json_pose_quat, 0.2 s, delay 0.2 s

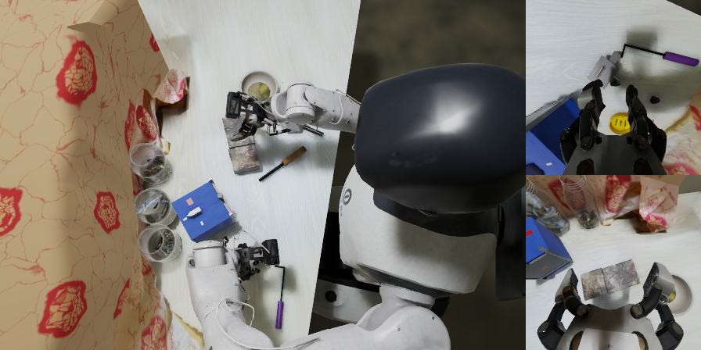R 455 -244 190, 80 12 -58, 15 -99 1, 120. L 303 152 98, -41 -15 -90, -33 94 0, 39. Camera 269 191 1206, 6 -27 -96, -98 -20 0
{"right": {"position": [0.455, -0.244, 0.190], "rotation": [0.030, -0.887, -0.069, -0.455], "gripper": 0.120}, "left": {"position": [0.303, 0.152, 0.098], "rotation": [0.220, 0.161, -0.961, 0.039], "gripper": 0.039}}

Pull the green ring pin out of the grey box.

{"left": {"position": [0.299, 0.153, 0.072], "rotation": [0.221, 0.181, -0.958, 0.041], "gripper": 0.038}}
